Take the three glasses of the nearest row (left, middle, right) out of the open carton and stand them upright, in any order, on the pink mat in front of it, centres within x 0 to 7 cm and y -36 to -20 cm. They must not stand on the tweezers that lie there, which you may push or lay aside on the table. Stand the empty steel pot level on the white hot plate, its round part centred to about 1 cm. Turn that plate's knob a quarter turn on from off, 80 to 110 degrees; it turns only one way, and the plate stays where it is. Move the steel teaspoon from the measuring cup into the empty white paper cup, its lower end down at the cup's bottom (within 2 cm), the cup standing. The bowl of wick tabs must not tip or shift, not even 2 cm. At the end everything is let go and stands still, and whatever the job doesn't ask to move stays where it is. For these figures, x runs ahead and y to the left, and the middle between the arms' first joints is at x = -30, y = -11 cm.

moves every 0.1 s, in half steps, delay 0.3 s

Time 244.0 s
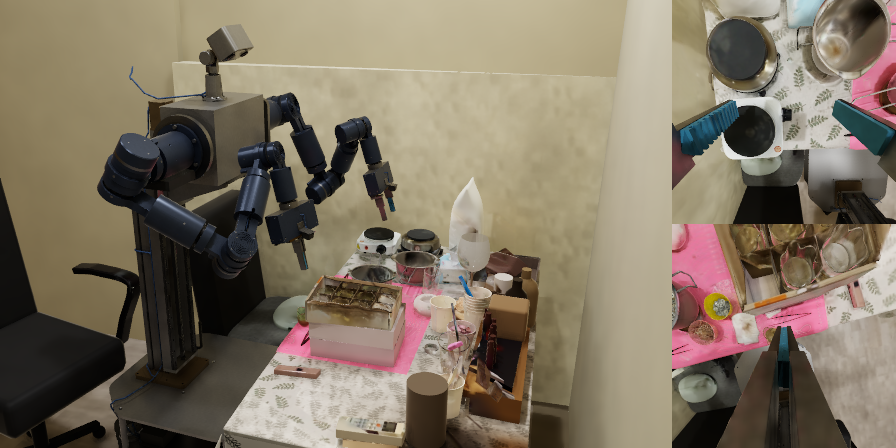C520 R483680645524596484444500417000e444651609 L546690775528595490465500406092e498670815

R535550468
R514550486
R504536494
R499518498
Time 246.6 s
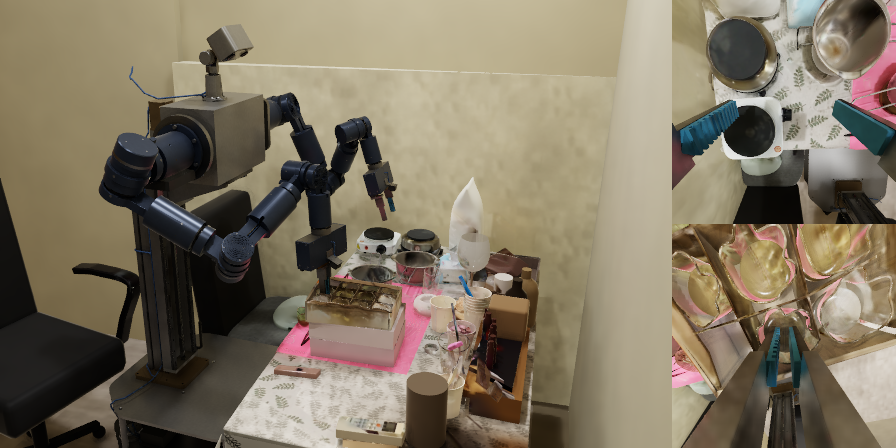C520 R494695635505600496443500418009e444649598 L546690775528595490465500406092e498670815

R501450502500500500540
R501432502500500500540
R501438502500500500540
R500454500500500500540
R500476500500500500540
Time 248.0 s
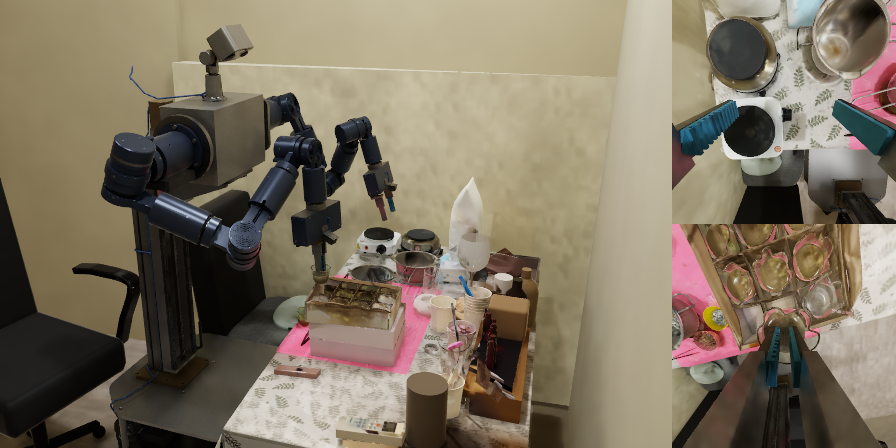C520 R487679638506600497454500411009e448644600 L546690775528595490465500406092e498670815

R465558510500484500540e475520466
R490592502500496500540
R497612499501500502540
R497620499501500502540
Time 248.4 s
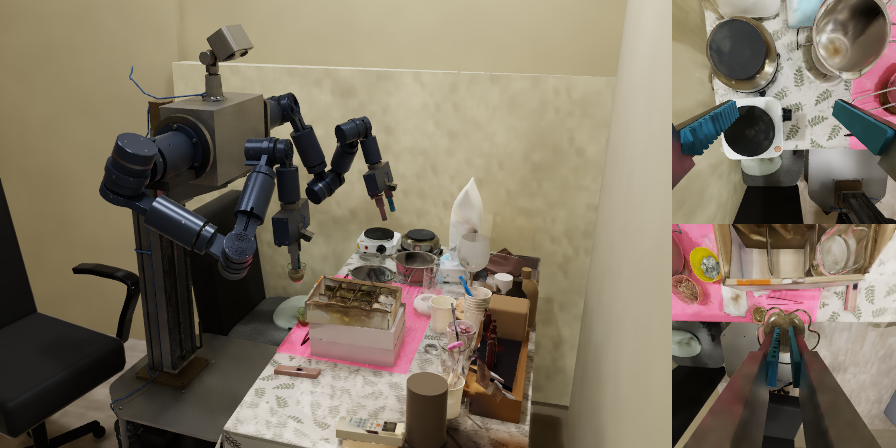C520 R474684643507600499475501403009e443651598 L546690775528595490465500406092e498670815

R499614496500502500540
R497604497498502501540
R499574498498500501540
R500546500500500500540
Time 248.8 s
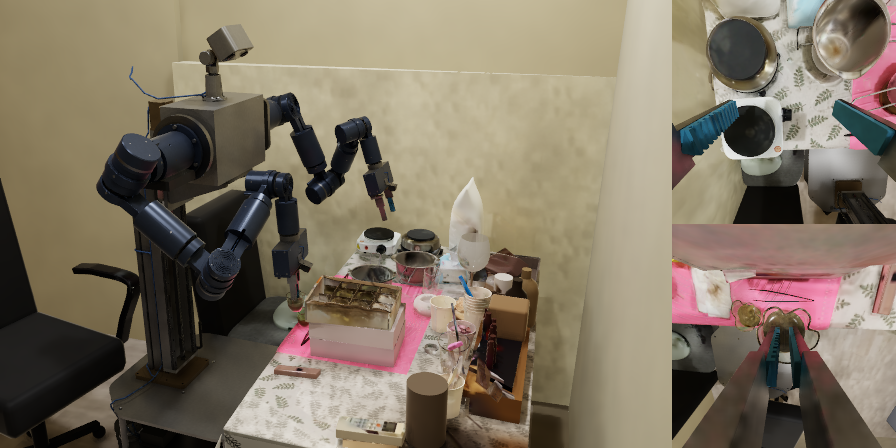C520 R474708643507600499475501403009e434659593 L546690775528595490465500406092e498670815

R502530499500500500490
R502524499500500500490
R502512499500500500494
R499504498
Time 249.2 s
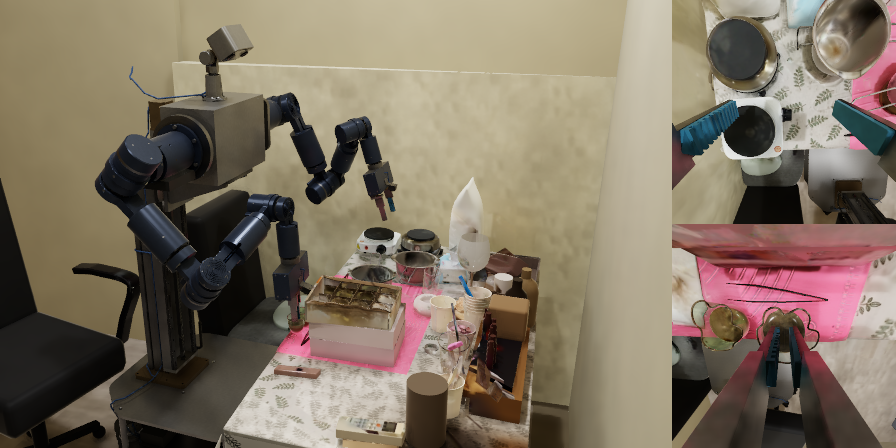C520 R474720643506600499474500403006e430663592 L546690775528595490465500406092e498670815

hold
hold
hold
hold
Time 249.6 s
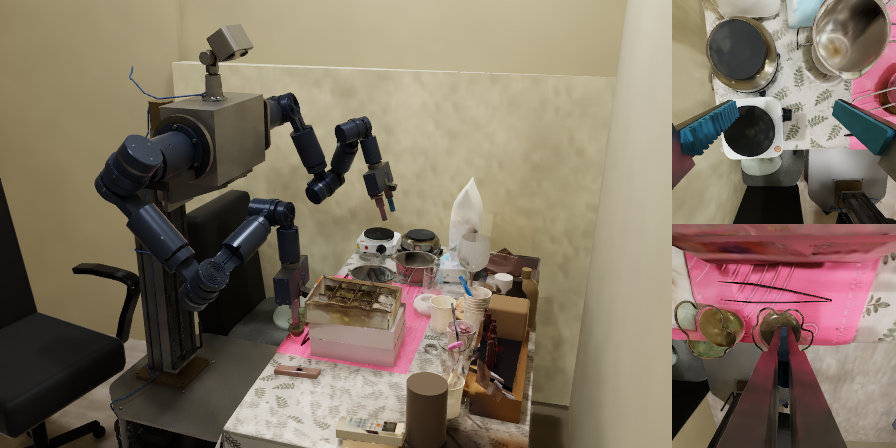C520 R474721642506600499474500403000e429663592 L546690775528595490465500406092e498670815

R500486500
R498472501
R499444498499506496500
R498420494497512492500
R499400485495518487500
R500390481491526482500
R503388478491530480500
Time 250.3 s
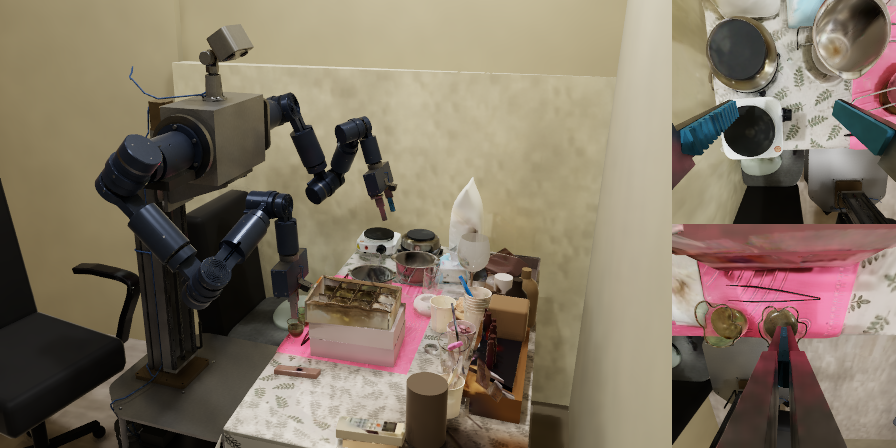C520 R473711641508600497470499405000e432661593 L546690775528595490465500406092e498670815

R506388476491528480500
R528408464492524484500e547440494
R549424453495518485500e542430468
R569458439497510492500
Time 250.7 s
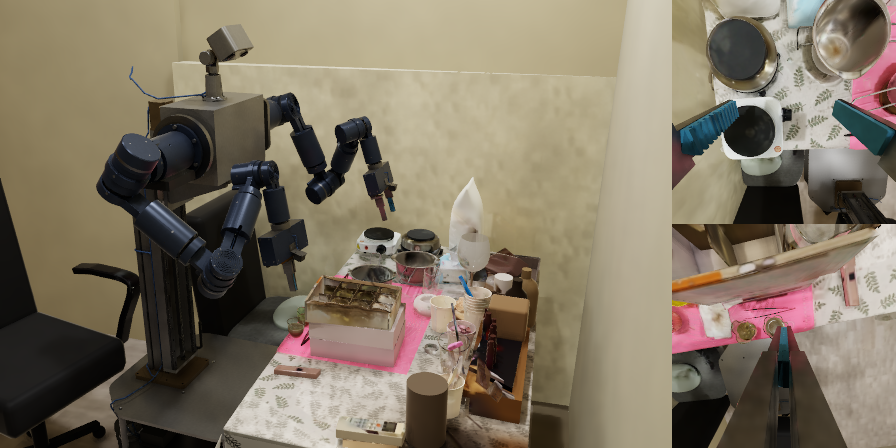C520 R474688636520597487450499414000e438655595 L546690775528595490465500406092e498670815

R579490437
R561524452
R538550469
R514550486
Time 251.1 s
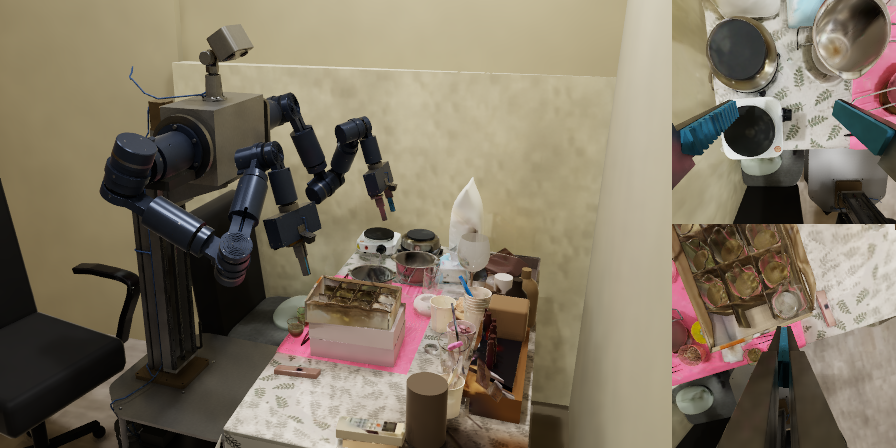C520 R487678626524596484444500417000e443646590 L546690775528595490465500406092e498670815

R502536495
R500518500
R500506500e496510508
Re498508507
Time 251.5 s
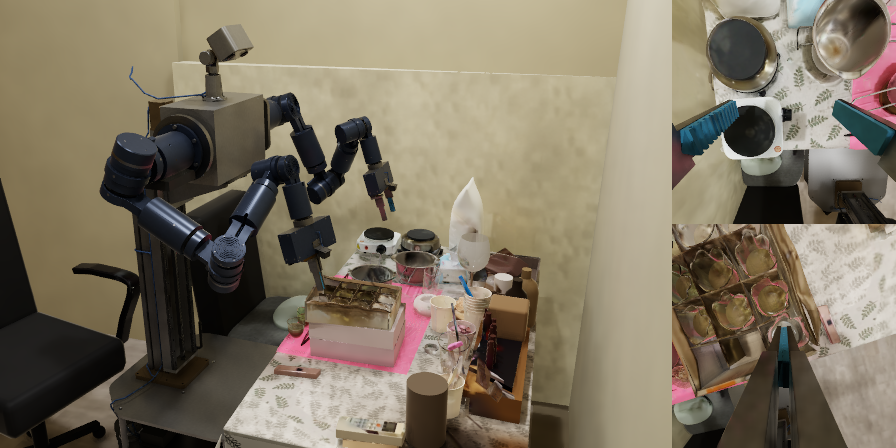C520 R492687622525595483443501418000e441647585 L546690775528595490465500406092e498670815

hold
hold
hold
R501508502
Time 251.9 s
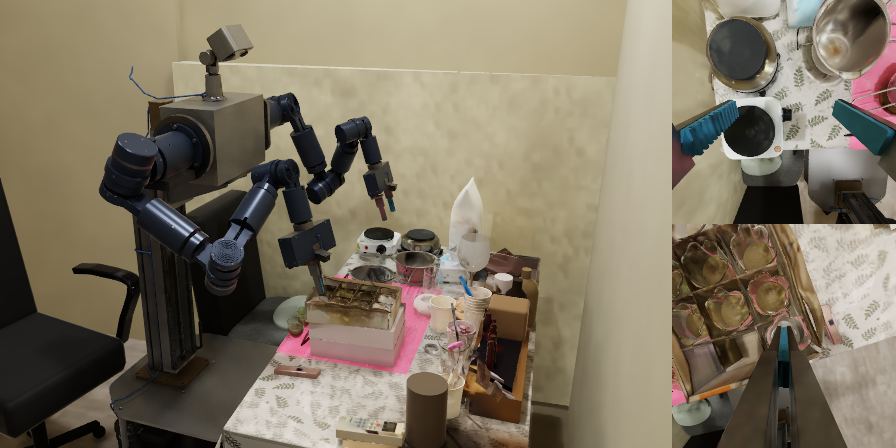C520 R492688622525595483443500418000e440649586 L546690775528595490465500406092e498670815

R499516503499498498500
R499518503
R498518501
R493516505
R486512509
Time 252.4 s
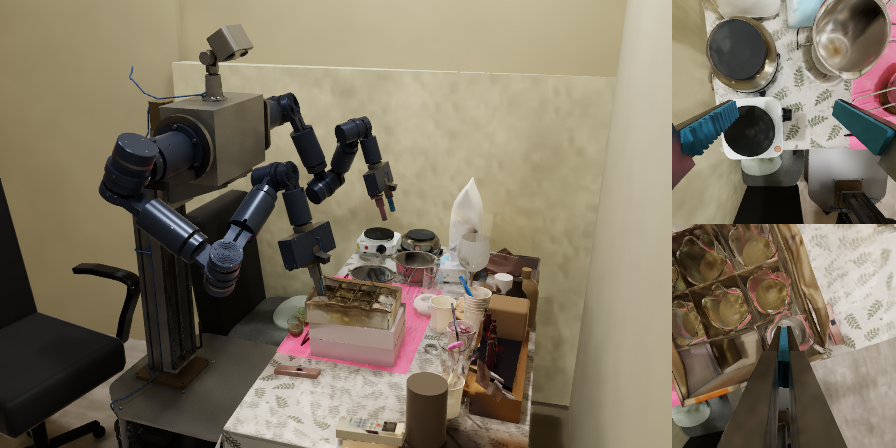C520 R492690622525595483443501418000e439649586 L546690775528595490465500406092e498670815

R490512508506500511500e498510511
R499514503514500521500e503504509
R503512501518500527500
R503510501522500530500
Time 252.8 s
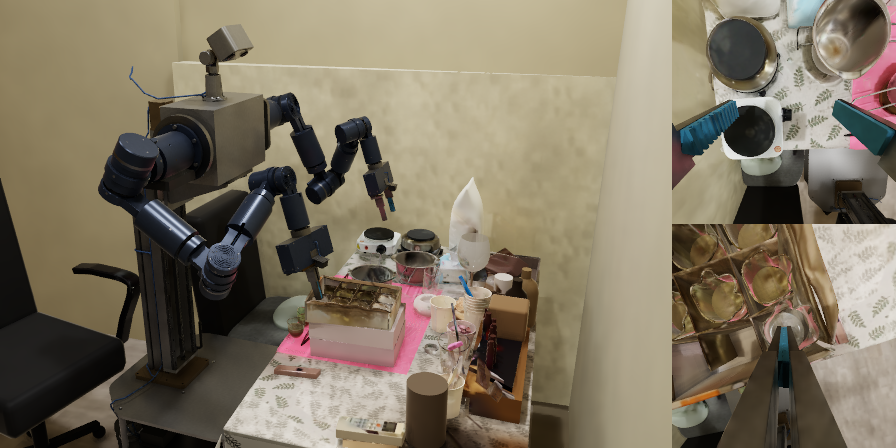C520 R491693623523596484444500417000e438651586 L546690775528595490465500406092e498670815

R501504504512500517540
R501502502503500503540
R500502500500500500540
R500500500500500500540e499508509
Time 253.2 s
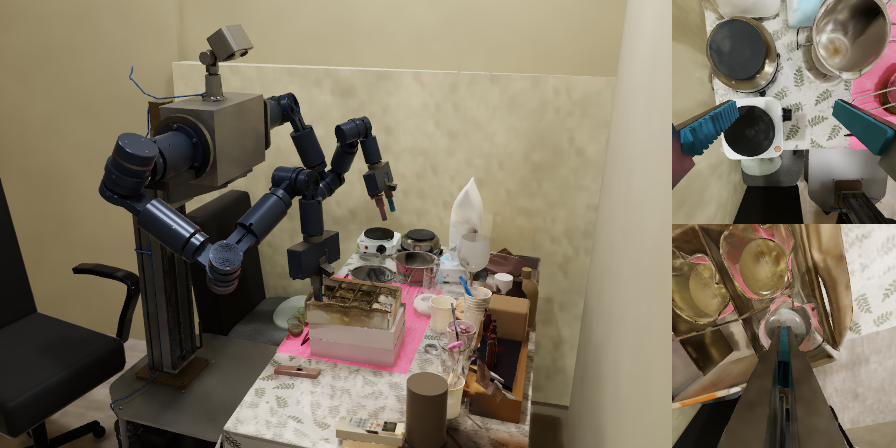C520 R491695623505600496444500417005e439650587 L546690775528595490465500406092e498670815

R500500500500500500540e499506509
R501500502500500500540
R500500500500500500540
R500500500500500500540
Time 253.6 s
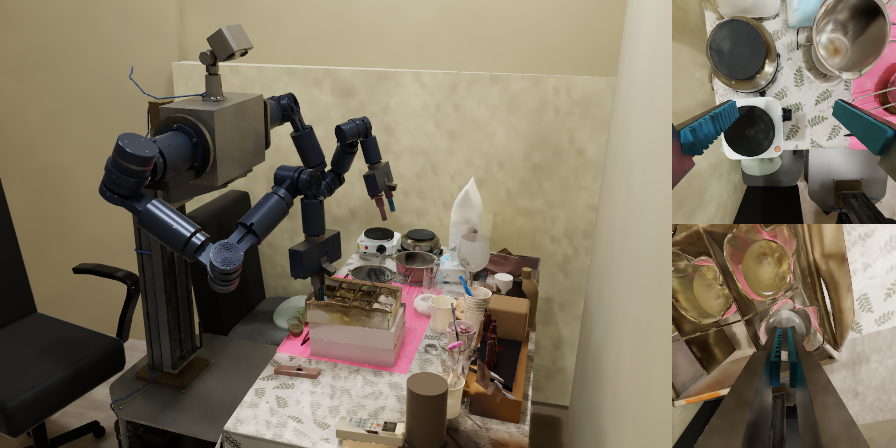C520 R491695623506600497444500417006e440650588 L546690775528595490465500406092e498670815

R500500500500500500540
R500486500500500500540
R500472500500500500540
R500450500500500500540
R500432500500500500540
R501440502500500500540
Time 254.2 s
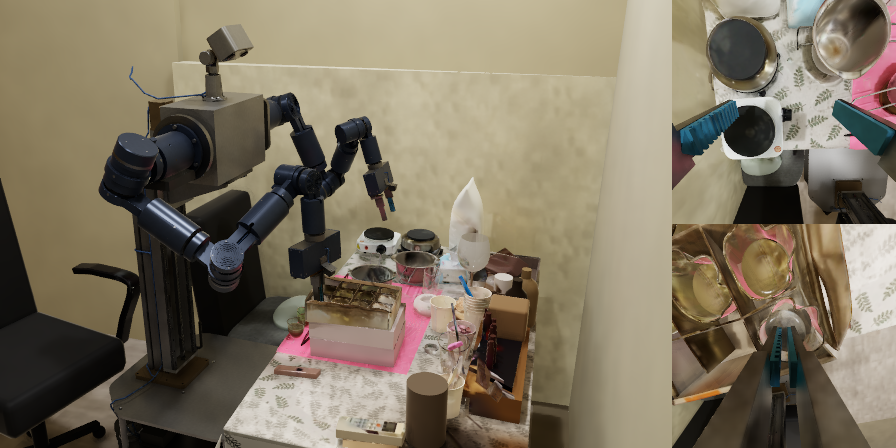C520 R490693623505600497444500417006e441649588 L546690775528595490465500406092e498670815

R500454500500500500540
R500476500500500500540
R502494499500500500540
R500500500500500500540
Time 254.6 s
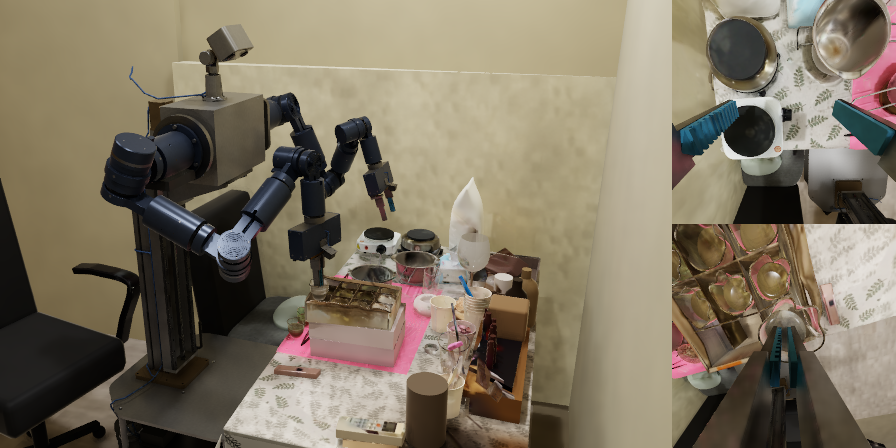C520 R490681623505600497444500417006e444644589 L546690775528595490465500406092e498670815

R500500500500500500540
R500500500500500500540
R484498504500494500540
R470498506500488500540
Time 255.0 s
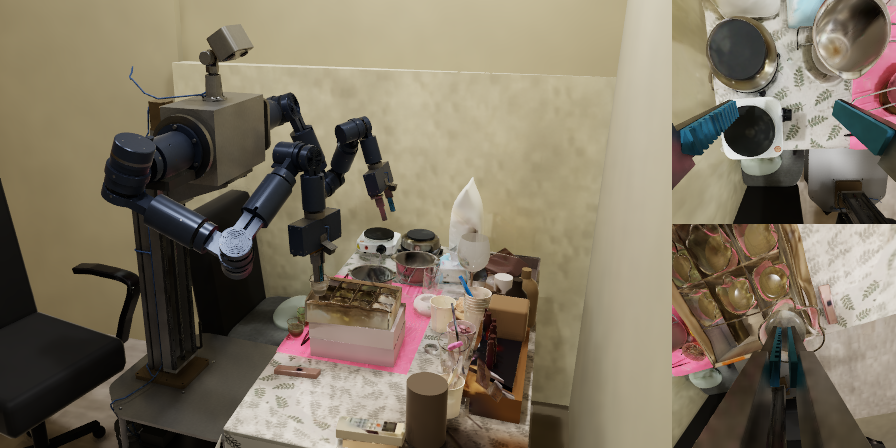C520 R490680623505600497444500417006e445643589 L546690775528595490465500406092e498670815

R436496512500474500540
R407494519500462500540
R411508518500462500540
R423522515500466500540e474512465
R453560511500480500540e462514454
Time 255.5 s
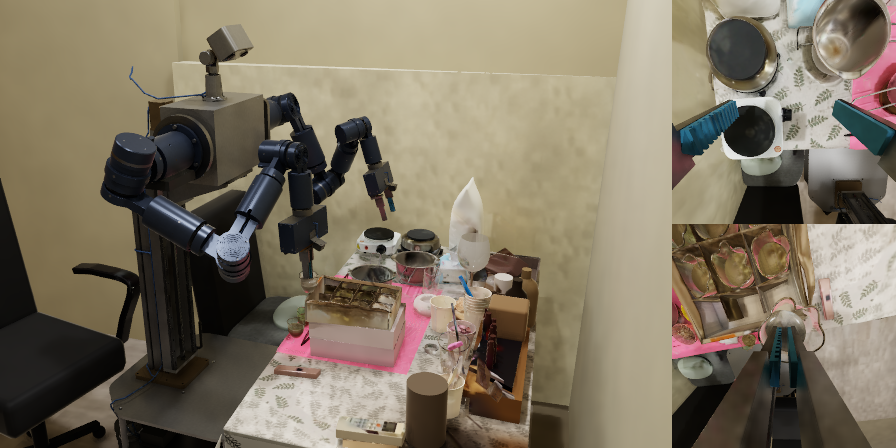C520 R478679626506600498460500408006e442646587 L546690775528595490465500406092e498670815

R481594500500494500540
R493612498500500500540
R497620499499502503540
R497612499499502503540
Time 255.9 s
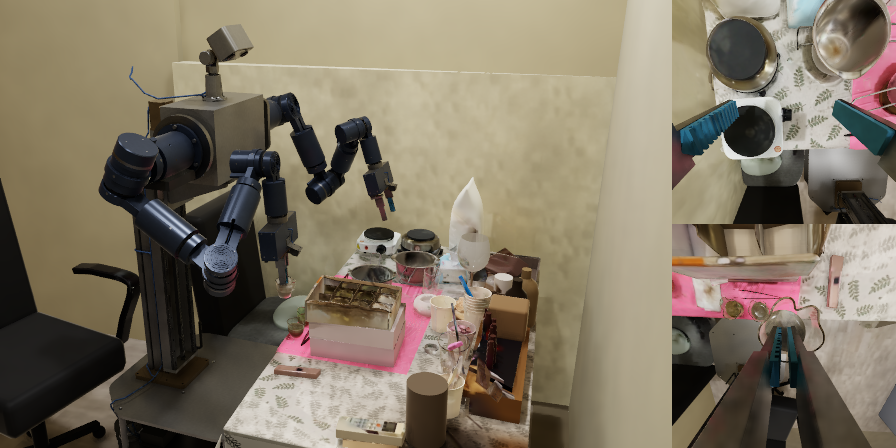C520 R468690629507600499475501403006e434652582 L546690775528595490465500406092e498670815

R497602499500500500540
R499572498500500500540
R499544498500502500540
R502528499500500500493
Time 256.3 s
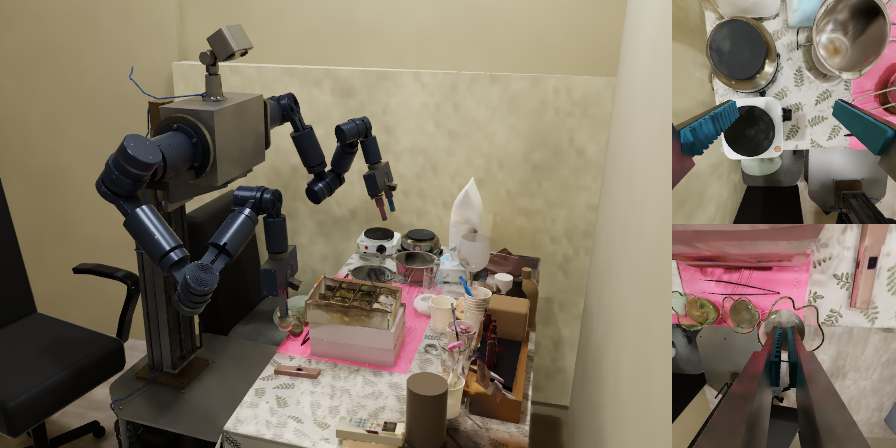C520 R468714629507600499475501403006e425660579 L546690775528595490465500406092e498670815

R502524499500500500493
R502512499
hold
hold
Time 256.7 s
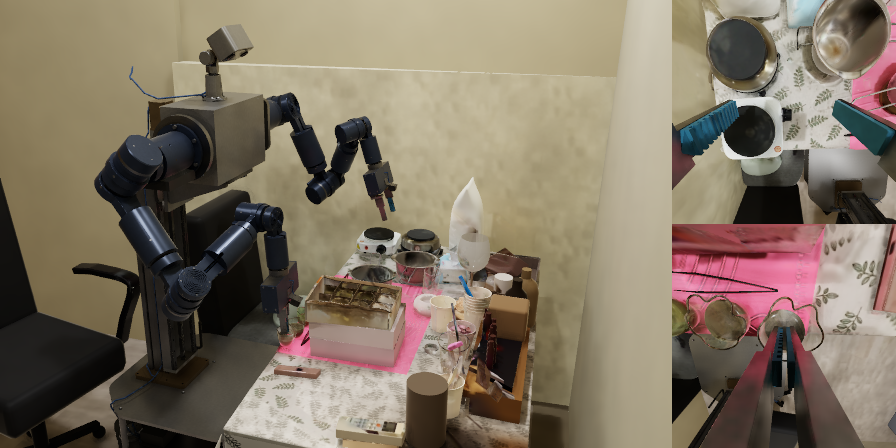C520 R468721629506600499474501403000e421663579 L546690775528595490465500406092e498670815

hold
R498488501 L503502486503510501500
R499474503 L506504470505522502500
R500446500 L513506442508542504491
R499424498 L518508419510558505491e557452499
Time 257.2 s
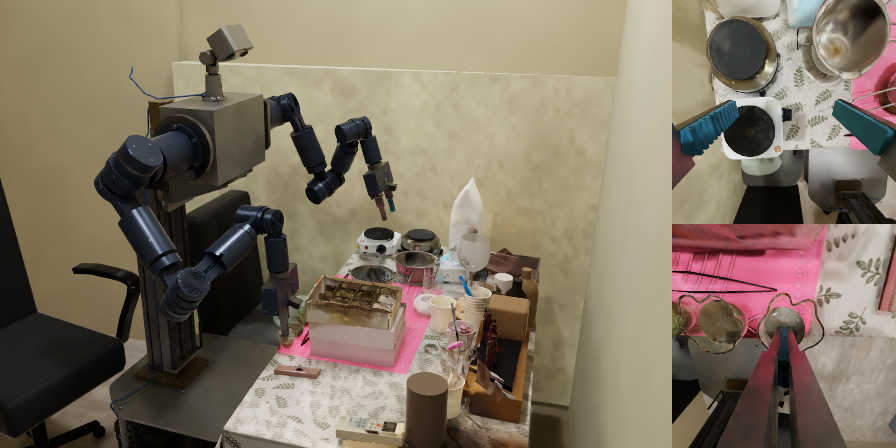C520 R467721628506600499474500403000e421663579 L546690774527596490463501407092e499669815

R489428470498502494523 L520508408513566506488e564442489
R479440442496504489523 L522510407513568506490
R468452418495506485540 L521510401513568506488
R461460405496508482532 L520508401513568506490
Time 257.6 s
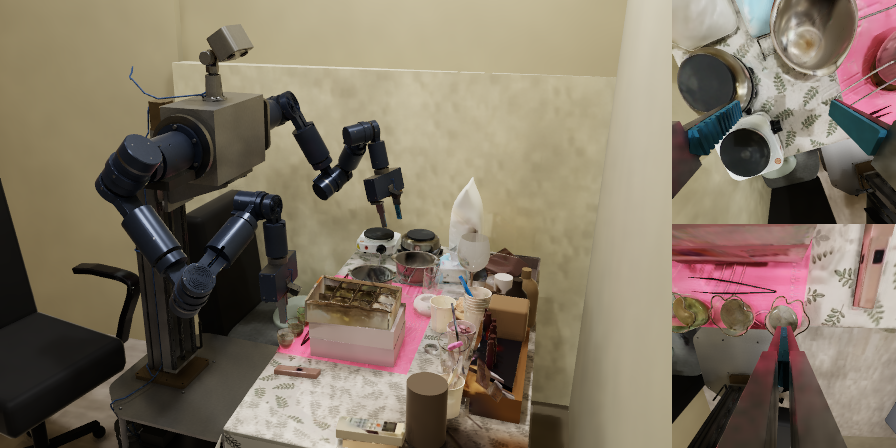C520 R467708626508600498474500403011e422660576 L549693759519598488429505429079e507662811

R461466405495510485540 L521506401513568506488
R464468413495508487528 L522508403513568506490
R474476441497504491521 L520508403513568506488
R484486463498504494511 L520508403513566506490
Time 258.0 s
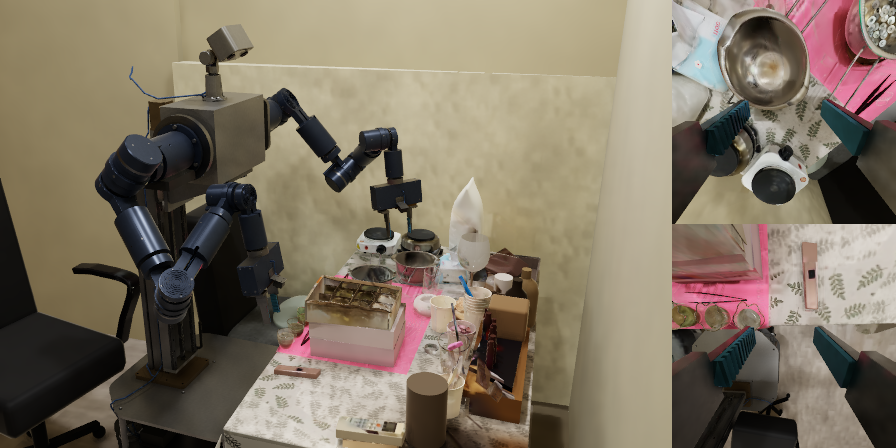C520 R459698608519598494469500405071e412658566 L553696738508599491403506475063e517649798

R494494483 L516526420510554505491
R498498494 L513542436508542504494
L506542464503522503500
L501532485
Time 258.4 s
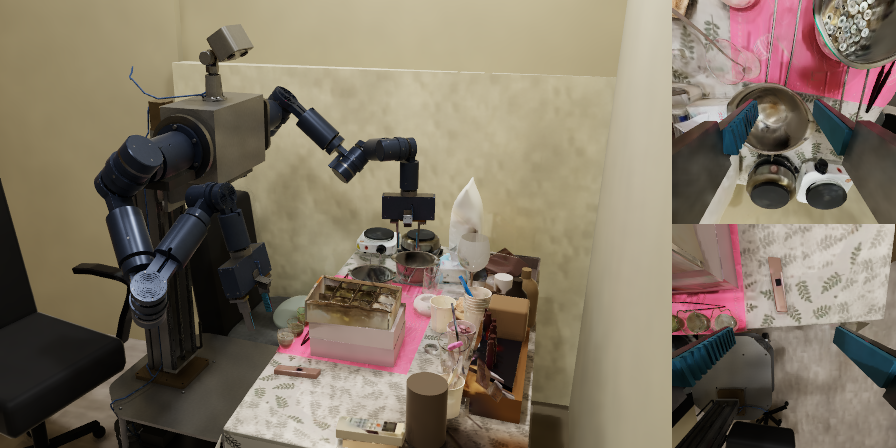C520 R456695599523597492466500406092e403656559 L557699719501600498403502523049e521636780

L501518497
L500506500e494510496
Le495510498
hold
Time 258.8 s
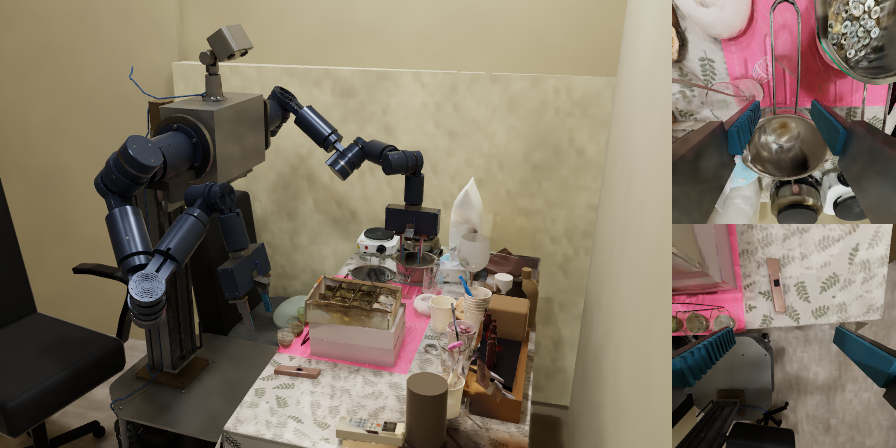C520 R456695599524597492466500406092e403656559 L558706714499600499405500532048e520632771

hold
hold
L500514500
L498530501
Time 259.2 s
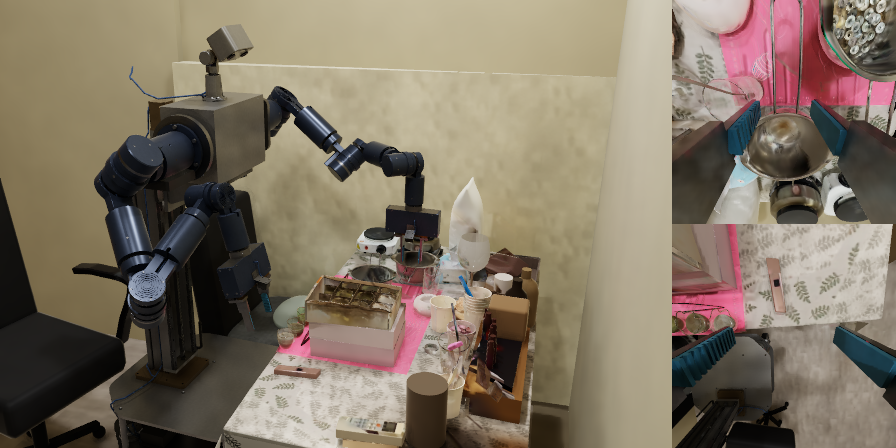C520 R456695599524597492466500406092e403656559 L558706715500600500405500532048e519634771

L498542501
L498548501500502500500
L500540500
L499532498
L499518498500500500466
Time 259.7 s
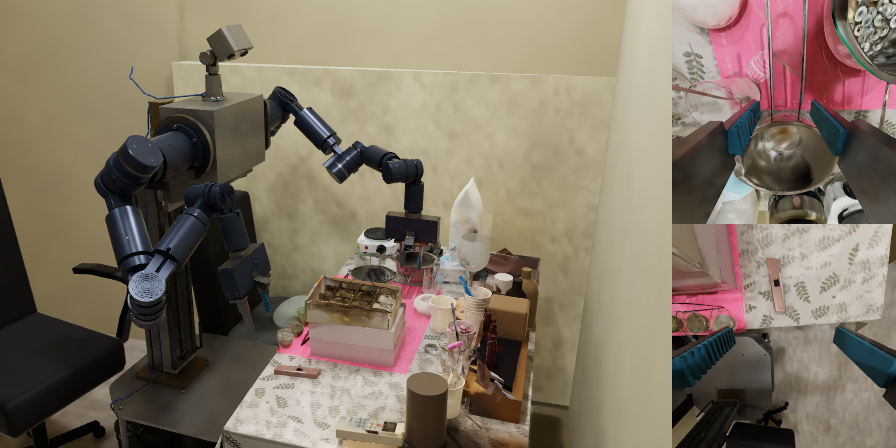C520 R456695599524597492466500406092e403656559 L558714715500600500406500533048e518636771

L498506501500500500466
L500502500500500500483
L500502500500500500483
L500500500500500500483
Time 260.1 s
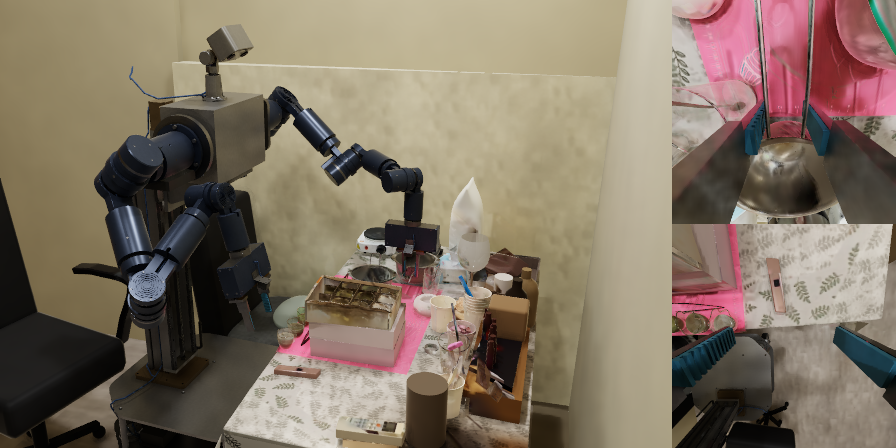C520 R456695599524597492466500406092e403656559 L558718714500600500406500533033e517637770

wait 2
L500498500500498500490
L502494499
L502486499
L502480499
L500458500
L500434500
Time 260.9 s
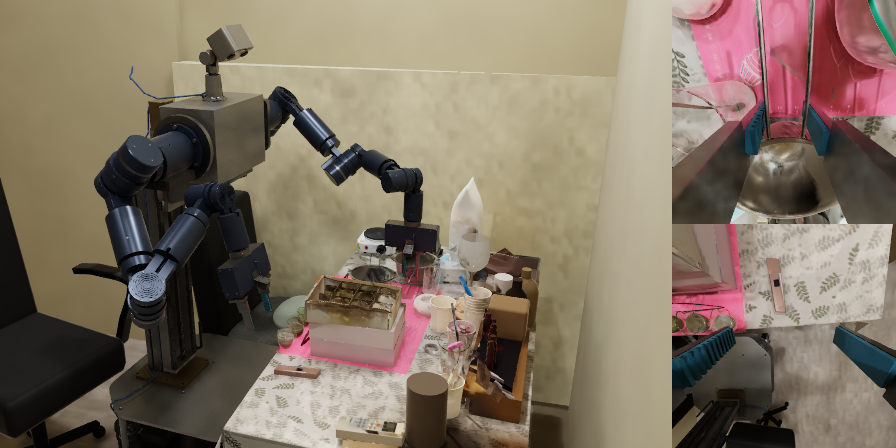C520 R456695599524597492466500406092e403656559 L558718715499600500406499533033e517637770

L502416499
L502406499
L502426499
L502450499e501488496
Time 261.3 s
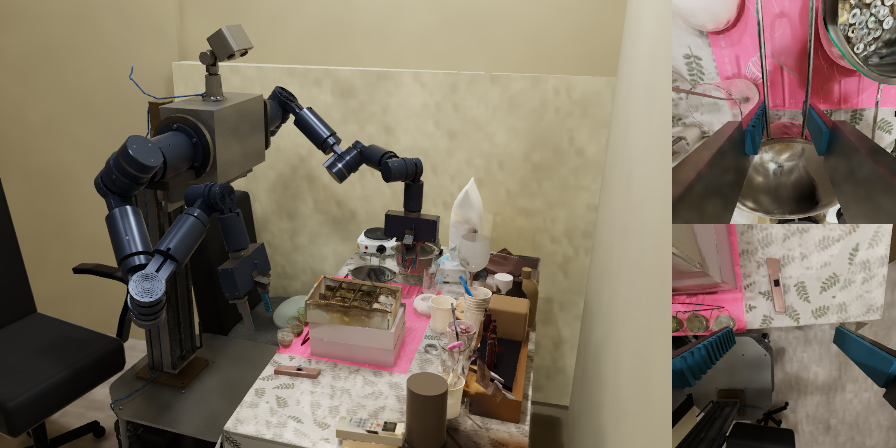C520 R456695599524597492466500406092e403656559 L557706714499600500406499533033e519634770

L502476499e498498494
L500492500
hold
hold
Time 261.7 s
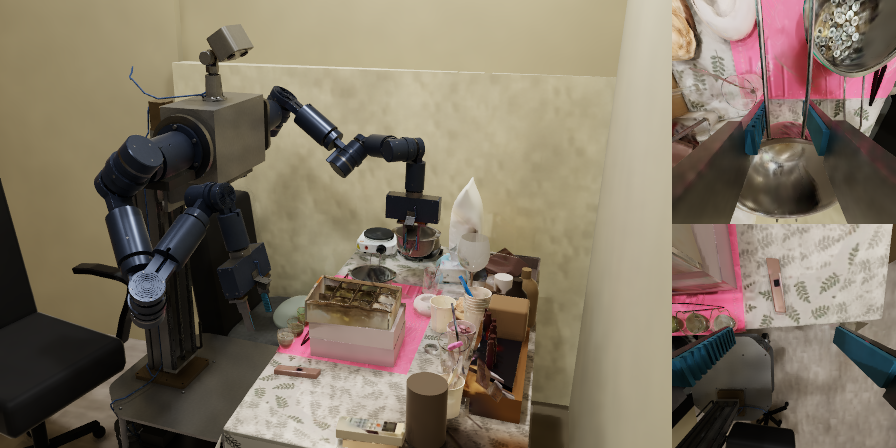C520 R456695599524597492466500406092e403656559 L558695715499600500405499532033e520630770

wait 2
L502500516500488500490
L502500533500480500490
L501500568502462499490
L500500594502448499490
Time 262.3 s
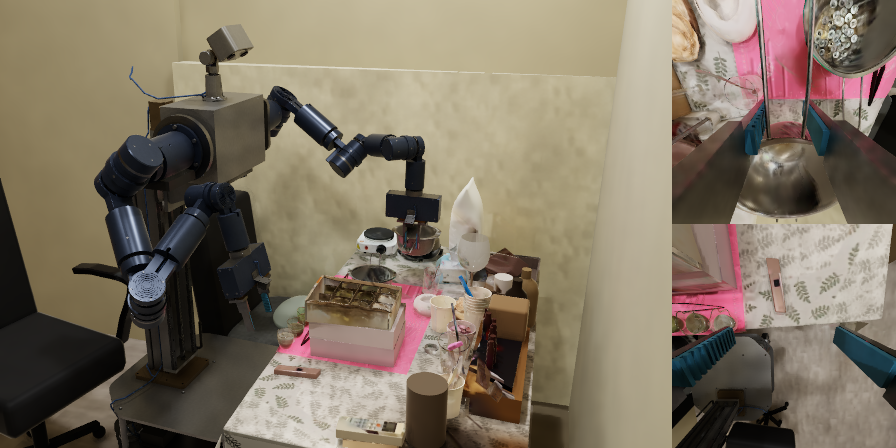C520 R456695599524597492466500406092e403656559 L558693715500600499405500530033e520631773

L501502608501444502490
L502502610501440502490
L502500610503440501490
L500500611503440501490
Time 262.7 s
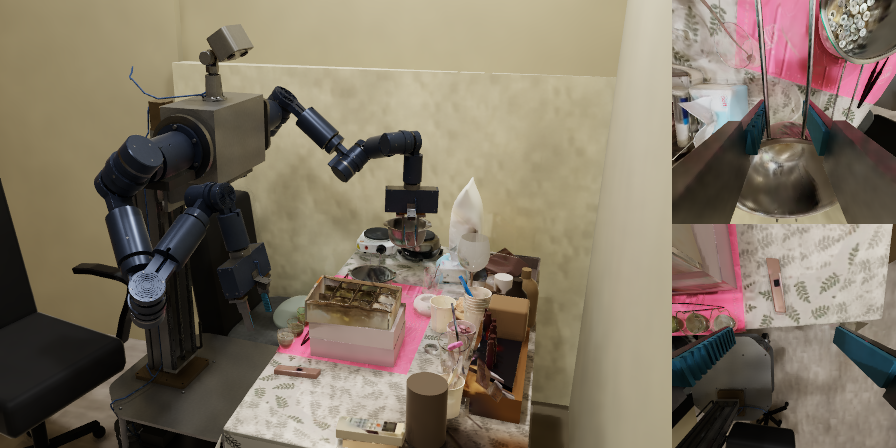C520 R456695599524597492466500406092e403656559 L558693732499600500400499495033e521639784

L499500609500440500490
L501502608500440500490
L502502610503440501490
L500500611503440501490
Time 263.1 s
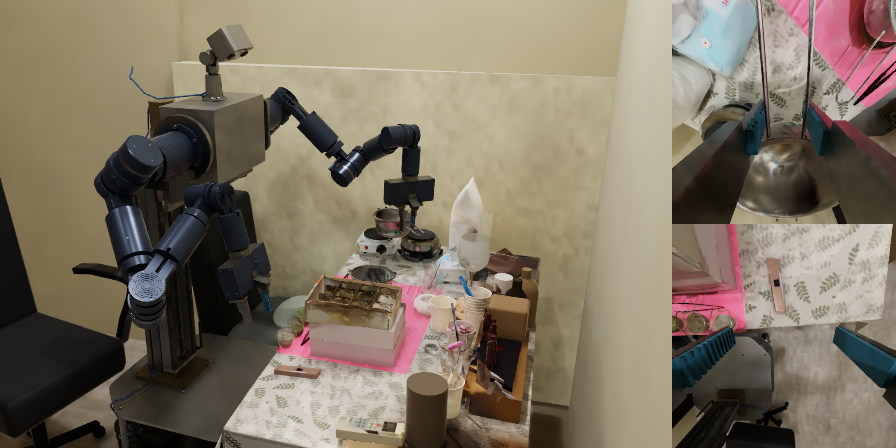C520 R456695599524597492466500406092e403656559 L558693755499600500413499451033e519647799

L500500606501442502490e485508576
L499500603501444502490e486500579
L501518572502462499490
L500536540502480499490
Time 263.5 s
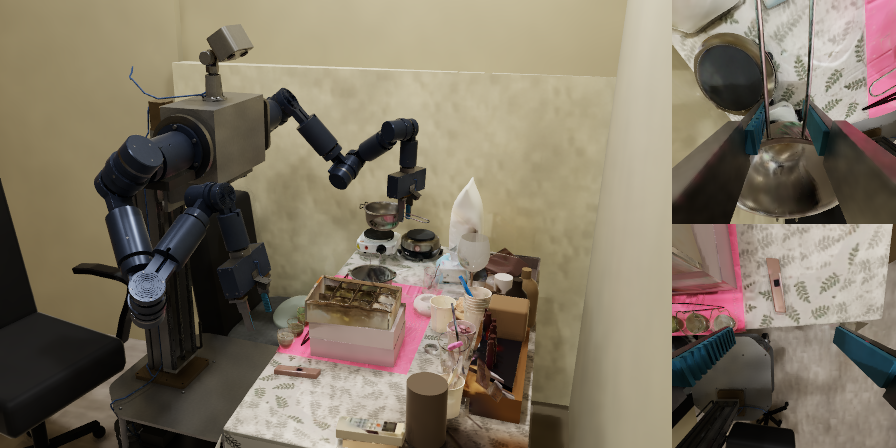C520 R456695599524597492466500406092e403656559 L559693778498600500443499418033e515652812

L500538517500492500490
L499534504e491504522
L498526501e496498523
L498520501
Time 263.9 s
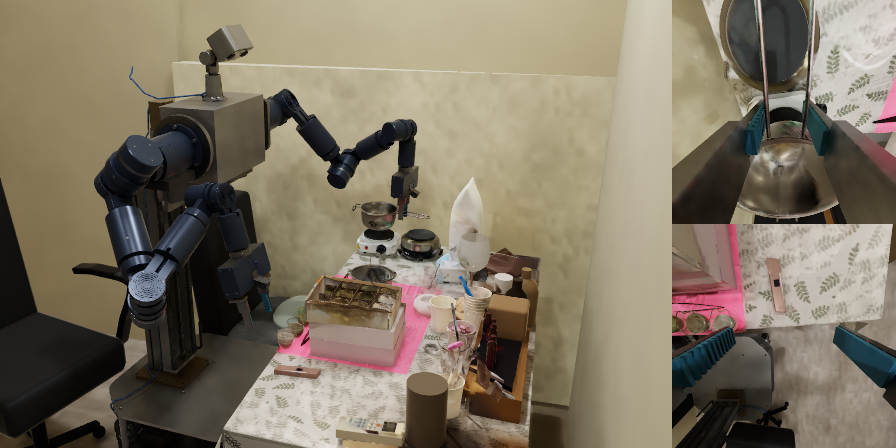C520 R456695599524597492466500406092e403656559 L559698788498600500460499409033e512654821

L500510500500500500515
L500504500500500500515
L500502500500500500507
hold
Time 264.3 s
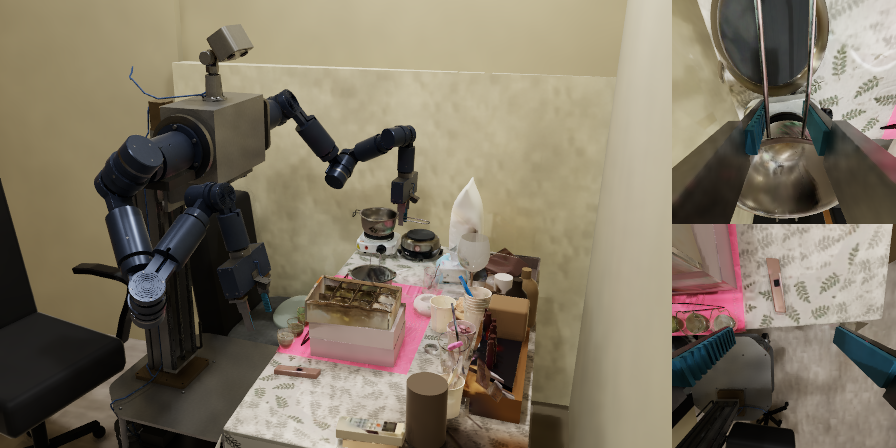C520 R456695599524597492466500406092e403656559 L559702788498600500460499409036e510655824

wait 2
L500484500
L500470500
L501454496
L499444492500504500500
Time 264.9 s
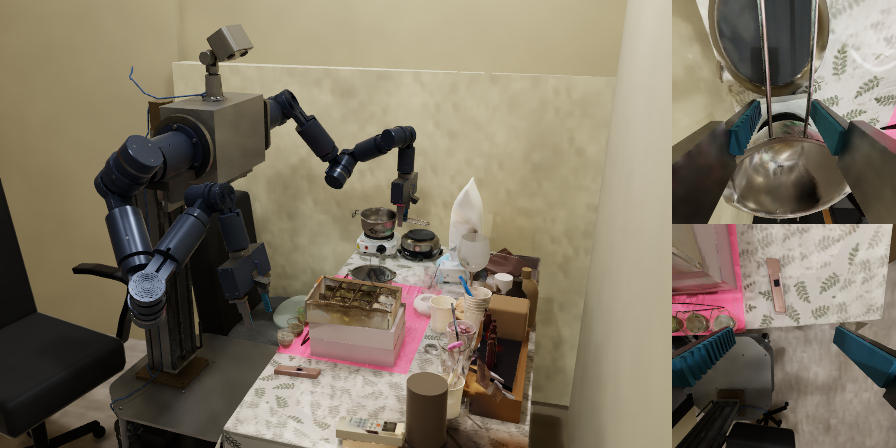C520 R456695599524597492466500406092e403656559 L558702789497600501460499409047e511654824

L493464475503534503500e530460500
L487488458508560505500e533456497
L485500448511572507500
L485502442511578507500
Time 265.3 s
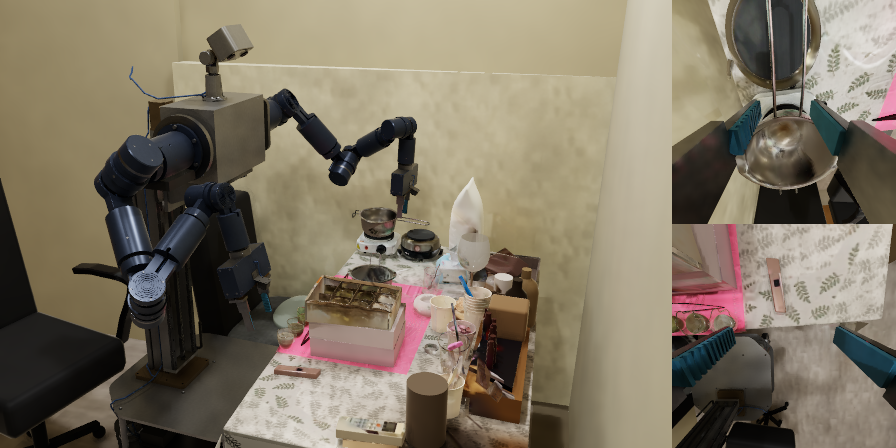C520 R456695599524597492466500406092e403656559 L558693786497600502450500413047e515650822

L480508444509578507500
L478512451509578507500
L474520458511576519500e521472458
L468528465515570529500e522468443
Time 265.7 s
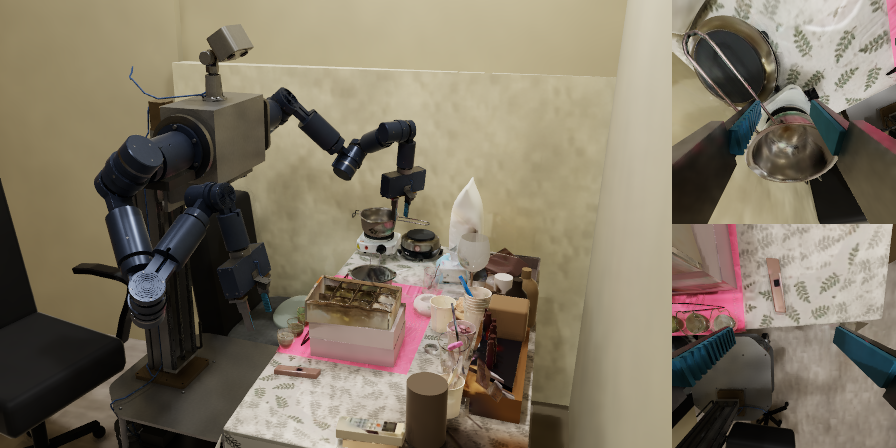C520 R456695599524597492466500406092e403656559 L554694775496599512411502454047e520643816

L464536477517566536500
L460544485521566541500
L465556498518548538500
L471566508514530533500
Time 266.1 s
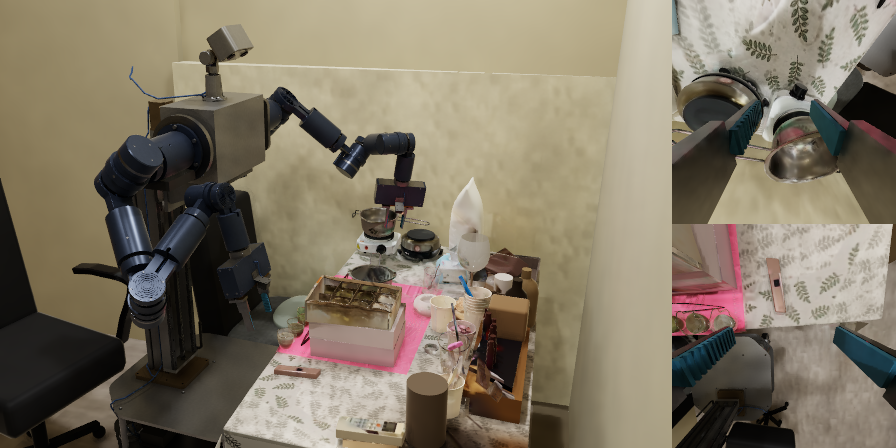C520 R456695599524597492466500406092e403656559 L547700768486595527402483507047e523639805

L484554514508514523500e482526456
L491538510505502513500e482526468
L494520506503498508500
L498504501
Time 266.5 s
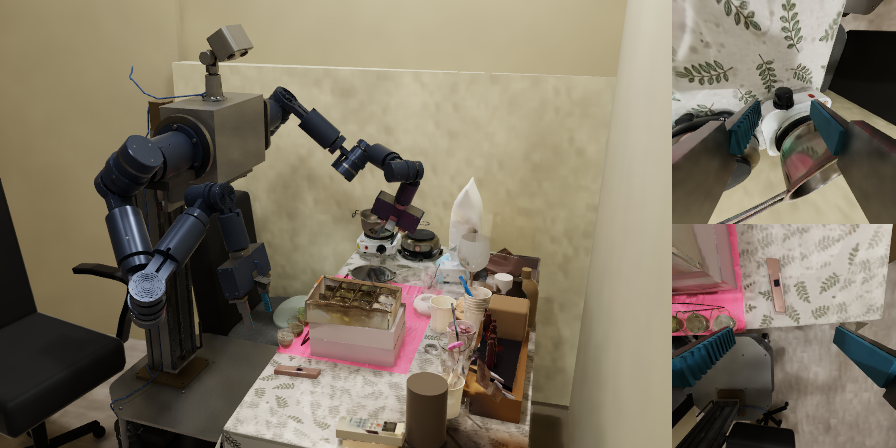C520 R456695599524597492466500406092e403656559 L542712769473587541413459529047e523640793

hold
hold
L499514504501502504500
L498526511503502509500
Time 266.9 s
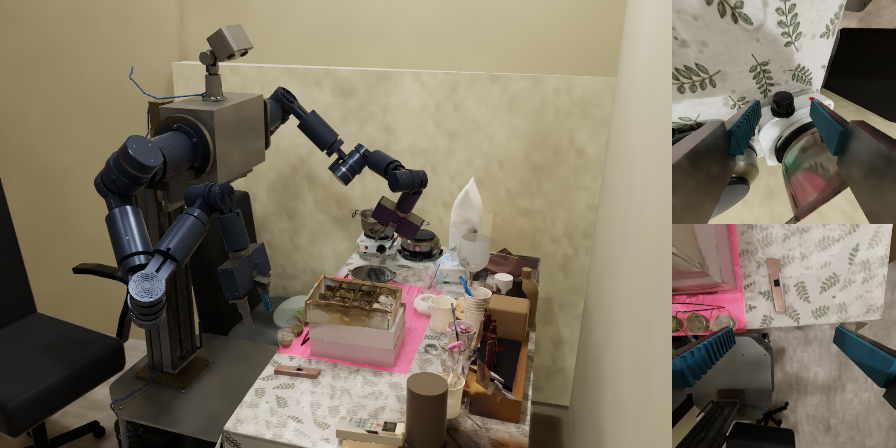C520 R456695599524597492466500406092e403656559 L541714770469585543415456527047e521642789

L493530515503500509500
L488530515502500506500
L490526512501500504500e487522494
L490524512502500506500e486522490
L494514506501500504493
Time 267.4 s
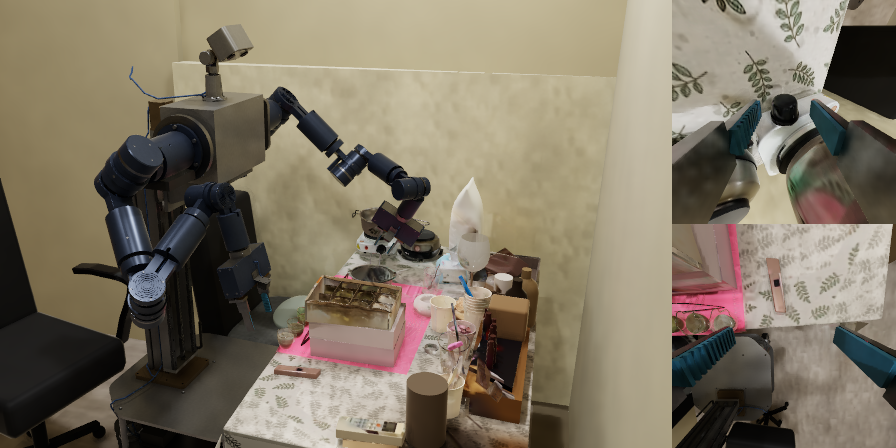C520 R456695599524597492466500406092e403656559 L540720773465583544417451528047e520643787

L498504501500500500493
L500502500500500500486
L500502500500500500486
L500500500500500500486
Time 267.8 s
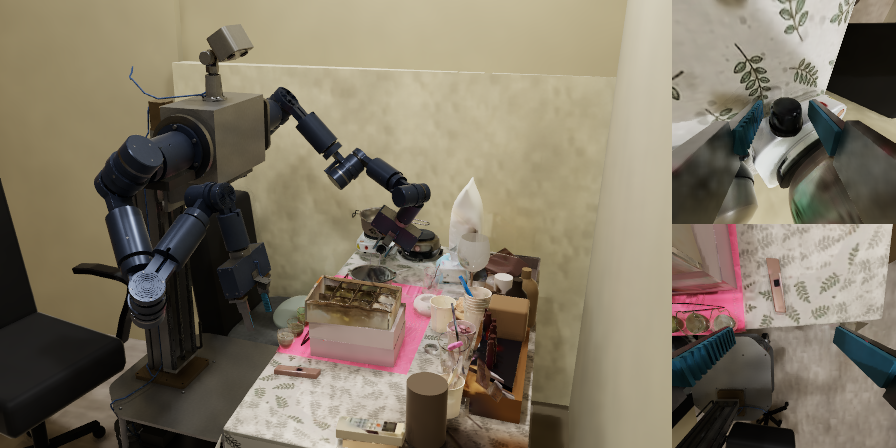C520 R456695599524597492466500406092e403656559 L539723775463581545419449527042e519645786

L500500500500500500486
L500500500500500500493
L500500500498500494493
L502500499496500489493
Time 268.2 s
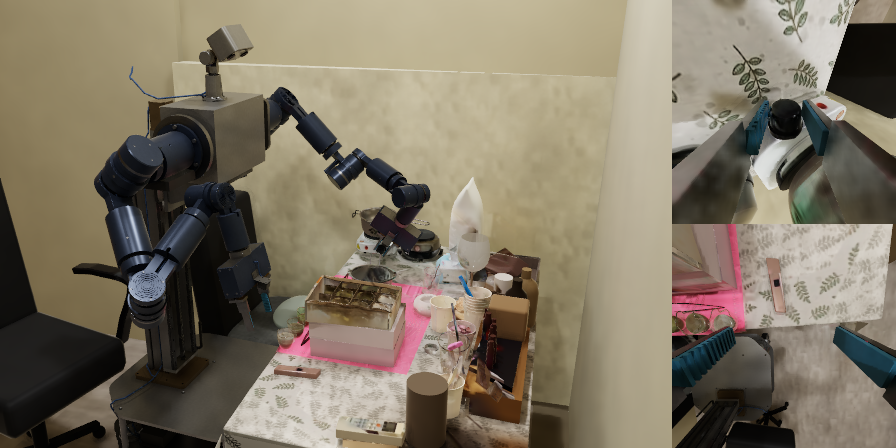C520 R456695599524597492466500406092e403656559 L538723775463581545419448527032e519646787

L501500502493500481490
L499502503491500476490
L499504504489500470490
L499504504489500464490
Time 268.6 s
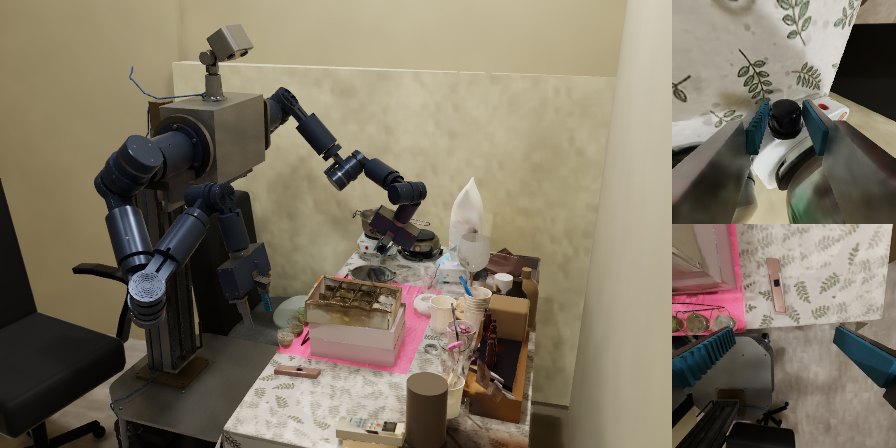C520 R456695599524597492466500406092e403656559 L539723774471586542415457529032e517649793

L499504504488502460490
L499502504487502458490
L501502504486500456490e448548557
L501504504484500457490e440552552
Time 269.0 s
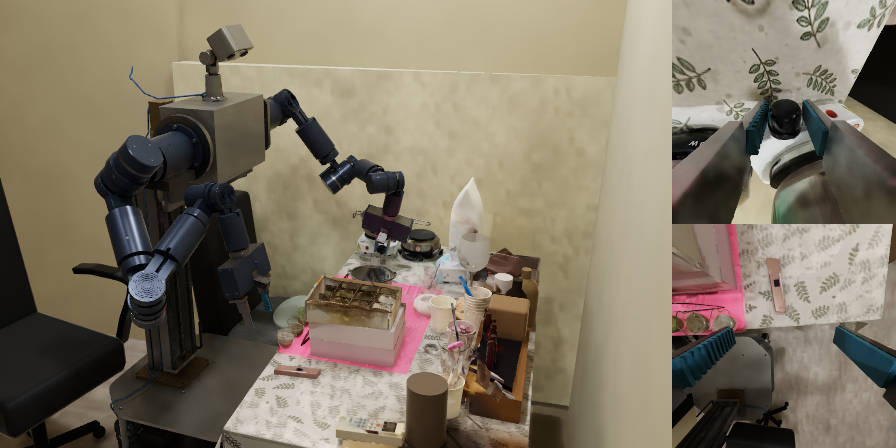C520 R456695599524597492466500406092e403656559 L539723773495594534406484531032e512658807

L499504503484500457490
L499504503487502458490
L499502504487502458490
L499502504486500456490e415544541
